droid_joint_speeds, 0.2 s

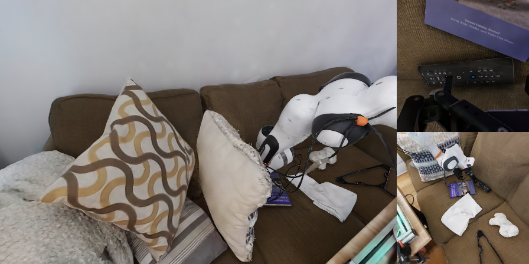R joints 31 81 -27 -95 33 178 7, 624 -62 59, 24 -35 -90, 26 92 -29, 88. Camera 73 722 858, 69 -45 -57, -51 -86 6

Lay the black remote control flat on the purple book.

[0.00, 0.01, 0.00, 0.01, -0.01, 0.00, 0.01, 0.00]
